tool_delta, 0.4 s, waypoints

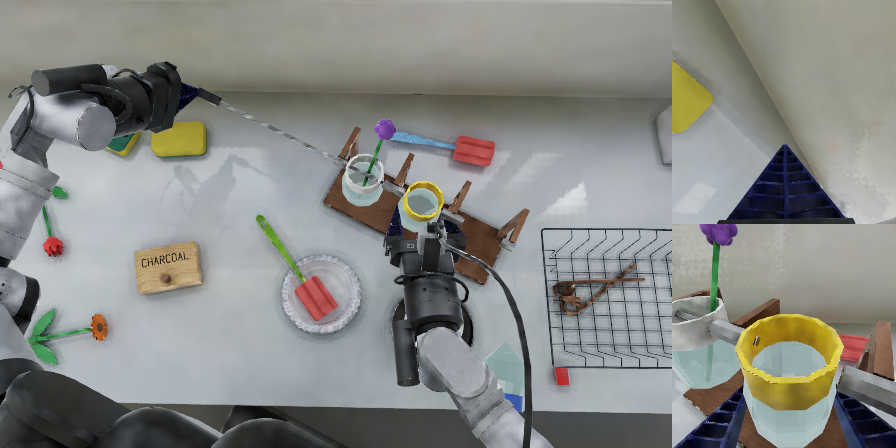R 153 890 279, -4 25 97, 100 -1 4, 76. L -261 845 497, 39 70 59, 32 -71 63, 0. Camera 1002, 0 96 27, 100 0 0

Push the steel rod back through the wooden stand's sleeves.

R500499499500500500459 L451498504500499501500
